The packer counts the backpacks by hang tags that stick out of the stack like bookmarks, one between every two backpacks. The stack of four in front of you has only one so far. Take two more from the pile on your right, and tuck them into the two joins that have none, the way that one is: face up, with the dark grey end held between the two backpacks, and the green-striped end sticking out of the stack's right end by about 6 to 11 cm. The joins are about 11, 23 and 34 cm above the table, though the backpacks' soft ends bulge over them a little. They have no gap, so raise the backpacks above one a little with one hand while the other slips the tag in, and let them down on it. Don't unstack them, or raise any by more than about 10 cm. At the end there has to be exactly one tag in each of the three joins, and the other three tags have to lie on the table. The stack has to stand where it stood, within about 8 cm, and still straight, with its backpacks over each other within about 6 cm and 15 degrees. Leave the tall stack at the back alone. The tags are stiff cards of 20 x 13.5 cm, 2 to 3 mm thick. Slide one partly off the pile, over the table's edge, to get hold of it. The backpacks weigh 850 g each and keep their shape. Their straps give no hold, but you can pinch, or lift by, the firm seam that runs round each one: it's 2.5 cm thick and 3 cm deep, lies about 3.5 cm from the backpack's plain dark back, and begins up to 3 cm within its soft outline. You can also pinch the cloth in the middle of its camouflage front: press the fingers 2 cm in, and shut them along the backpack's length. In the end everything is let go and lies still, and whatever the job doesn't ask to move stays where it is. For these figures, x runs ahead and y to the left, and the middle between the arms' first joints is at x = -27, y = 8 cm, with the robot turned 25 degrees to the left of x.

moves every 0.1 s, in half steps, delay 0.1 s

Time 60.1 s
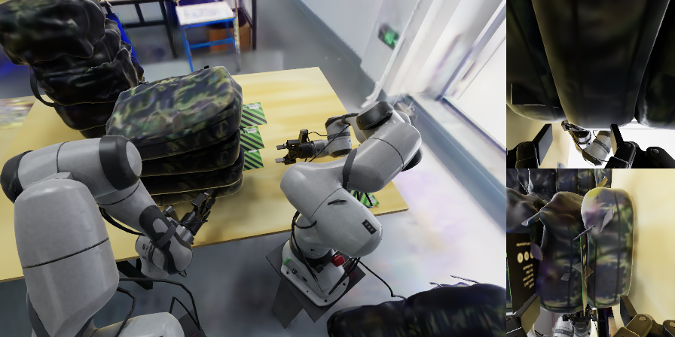C552 R525722444402500482500600500088e599630381 L461713385546500589500400500067e420593320

R500498496
hold
hold
hold
hold
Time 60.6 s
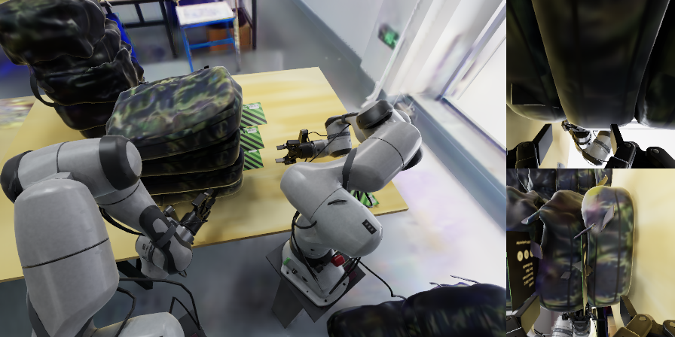C552 R525722443402500482500600500088e599630381 L461713385546500589500400500067e420593320

hold
hold
hold
hold
hold
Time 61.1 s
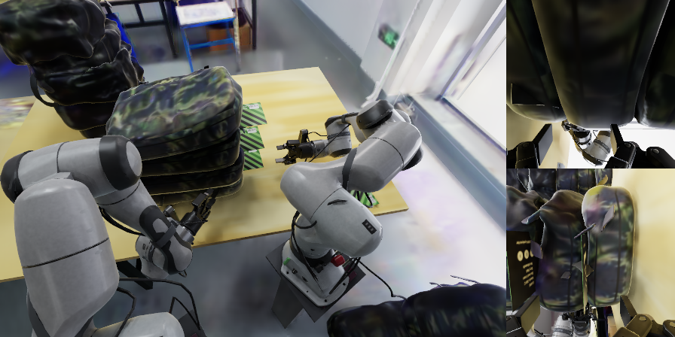C552 R525722443402500482500600500088e599630381 L461713385546500589500400500067e420593320

hold
hold
hold
hold
hold
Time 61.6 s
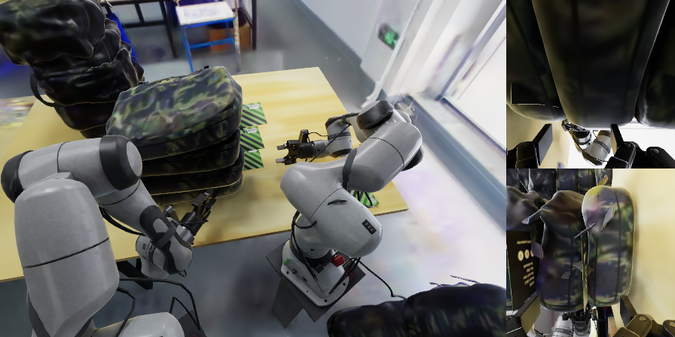C552 R525722443402500482500600500088e599630380 L461713385546500589500400500067e420593320

done
